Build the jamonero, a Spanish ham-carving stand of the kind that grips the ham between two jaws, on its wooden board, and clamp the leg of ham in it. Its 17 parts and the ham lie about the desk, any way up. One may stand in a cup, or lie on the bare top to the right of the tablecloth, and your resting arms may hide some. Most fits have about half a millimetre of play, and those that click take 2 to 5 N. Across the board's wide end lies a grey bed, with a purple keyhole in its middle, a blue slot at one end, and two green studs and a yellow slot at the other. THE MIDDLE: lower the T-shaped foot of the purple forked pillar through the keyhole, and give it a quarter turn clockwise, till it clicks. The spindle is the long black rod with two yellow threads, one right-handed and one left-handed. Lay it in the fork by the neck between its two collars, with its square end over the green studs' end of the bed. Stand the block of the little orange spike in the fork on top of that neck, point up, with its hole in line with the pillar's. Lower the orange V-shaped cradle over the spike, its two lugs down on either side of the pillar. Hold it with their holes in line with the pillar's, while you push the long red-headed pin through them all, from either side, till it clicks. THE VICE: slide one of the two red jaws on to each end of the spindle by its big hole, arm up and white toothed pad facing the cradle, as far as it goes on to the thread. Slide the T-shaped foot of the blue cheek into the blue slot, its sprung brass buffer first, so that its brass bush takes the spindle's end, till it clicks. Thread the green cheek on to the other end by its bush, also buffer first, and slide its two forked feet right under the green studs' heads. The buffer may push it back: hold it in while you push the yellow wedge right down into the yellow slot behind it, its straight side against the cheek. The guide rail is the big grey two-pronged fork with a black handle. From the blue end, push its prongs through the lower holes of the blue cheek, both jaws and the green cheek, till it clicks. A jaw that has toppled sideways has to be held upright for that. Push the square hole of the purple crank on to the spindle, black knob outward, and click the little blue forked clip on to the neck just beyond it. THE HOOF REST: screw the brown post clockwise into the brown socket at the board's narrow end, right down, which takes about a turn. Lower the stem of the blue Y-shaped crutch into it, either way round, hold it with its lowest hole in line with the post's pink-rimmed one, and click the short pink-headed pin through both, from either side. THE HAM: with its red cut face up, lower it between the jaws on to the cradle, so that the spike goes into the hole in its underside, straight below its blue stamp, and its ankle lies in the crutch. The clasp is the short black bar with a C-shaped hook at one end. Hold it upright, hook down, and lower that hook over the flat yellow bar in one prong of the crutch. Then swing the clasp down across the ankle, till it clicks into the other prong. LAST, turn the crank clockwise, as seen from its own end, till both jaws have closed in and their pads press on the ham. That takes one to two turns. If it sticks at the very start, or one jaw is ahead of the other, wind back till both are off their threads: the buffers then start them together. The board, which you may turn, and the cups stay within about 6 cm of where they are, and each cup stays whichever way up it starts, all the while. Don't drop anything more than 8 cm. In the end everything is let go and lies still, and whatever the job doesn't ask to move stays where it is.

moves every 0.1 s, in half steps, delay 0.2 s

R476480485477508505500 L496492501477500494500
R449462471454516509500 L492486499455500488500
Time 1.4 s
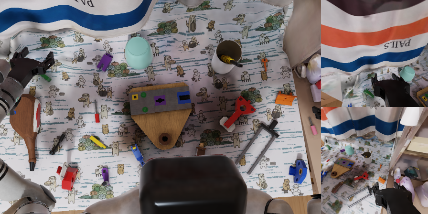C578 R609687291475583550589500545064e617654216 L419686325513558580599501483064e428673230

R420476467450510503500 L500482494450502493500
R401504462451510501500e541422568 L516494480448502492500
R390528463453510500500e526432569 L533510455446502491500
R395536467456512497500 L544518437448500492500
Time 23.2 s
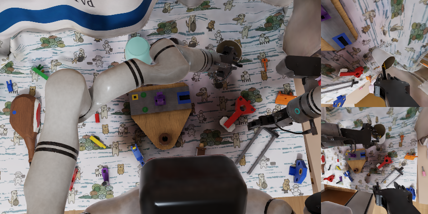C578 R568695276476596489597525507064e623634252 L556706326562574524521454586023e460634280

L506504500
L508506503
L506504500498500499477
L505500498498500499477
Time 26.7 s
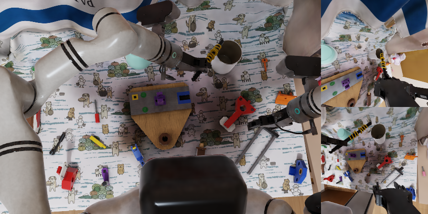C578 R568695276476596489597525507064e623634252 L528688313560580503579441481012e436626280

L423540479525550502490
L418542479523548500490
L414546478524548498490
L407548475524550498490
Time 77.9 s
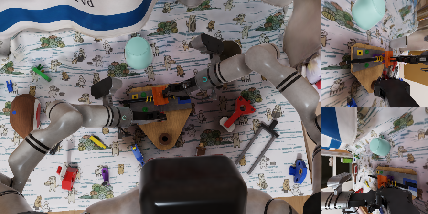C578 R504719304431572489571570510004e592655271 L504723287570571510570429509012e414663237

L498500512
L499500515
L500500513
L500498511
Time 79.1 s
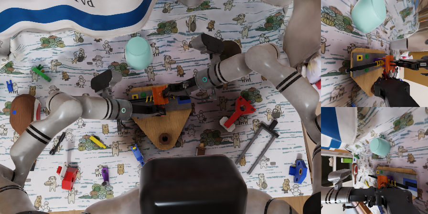C578 R504719304431572489571570510004e592655271 L503723291570571508570429510012e415662242

R500500500499500502514 L499500504
R500500500499500502509 L497500508
R498500499500500500506 L499500510
L499498508
L498500506502498501490
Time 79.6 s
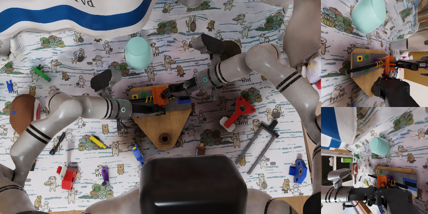C578 R504719303431572488571570510013e592655271 L503723292570571508570429509012e415662242

L498500506
L499500508
L499498510
L497498514
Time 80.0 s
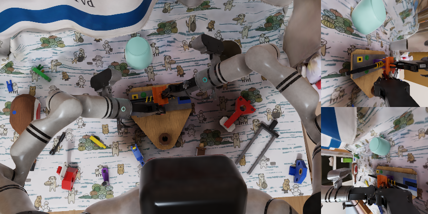C578 R504719303431572488571570510013e592655271 L503723292570571509570429509012e415662242

L497500514
L498500512
L499500510
L496500511502496501490
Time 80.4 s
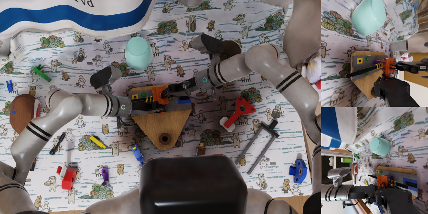C578 R504719303431572489571570510013e592655271 L503723294570571509570429509012e415662243

L496500511
L496500511
L498500512
L498500512
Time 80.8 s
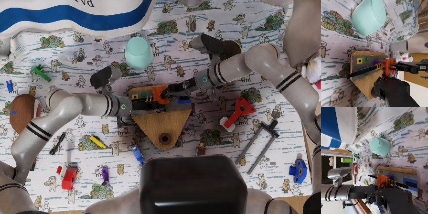C578 R504719303431572489571570510013e592655271 L503723294570571509570429510012e416662243

L496500511
L496500511
L496500511
L496500511
L496500511
L498500506502498501514
L499500502500500500508
L500500500500500500506
L499502496
L499502496
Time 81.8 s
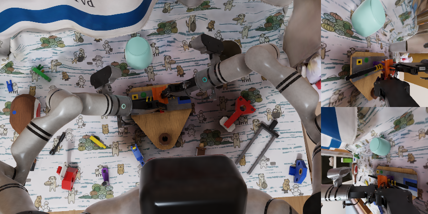C578 R504719303431572489571570510013e592655271 L503723295570571510570429510020e415662243

L498502495
L497502497
L497502497
L497502497
L499502497
L499502497
L499502497
L499502497
L499502497
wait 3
L485486495
L469470493
R516484504 L439458491501498498500
R530470506 L420452486501498496500
R559478500493510489519 L399458481500498494500
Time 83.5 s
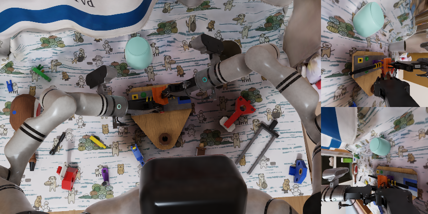C578 R504719303431572488571570510013e593654271 L499719293571570509570429509020e412660241

R576494489485518478518 L387464478501496492500
R593514483480524467513 L379474476501494492500
R598522482477530462500 L378480473501494490500
R601524479480534461500 L380482472501494490500e485488446
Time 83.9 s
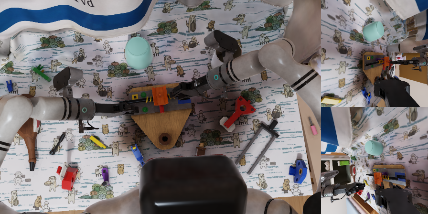C578 R514715302437577489577563498029e599650271 L479710290574566511566425508020e403654231

R599522478482534462500 L382480473501494490500e489490460
R602524477484536462500 L433488480500496494500
R601522479484536460500e521486488 L477496492
R602522477488538462500e519492488
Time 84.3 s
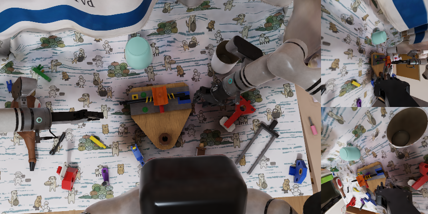C578 R530719298454588489586542472031e605644270 L458706286578561515561421507020e399651222

R597522478490538462500
R601522474493538461500
R598520476495540462500
R560512486497522478500
